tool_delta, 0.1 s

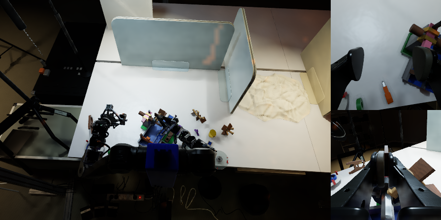R -25 1078 545, -79 -26 56, 53 17 83, 5. L -263 1040 529, 22 72 66, 98 -18 -13, 70. Camera 1278, 1 88 48, 100 -1 0

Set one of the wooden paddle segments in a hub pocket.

R500500502500500500495 L500500500500500500499
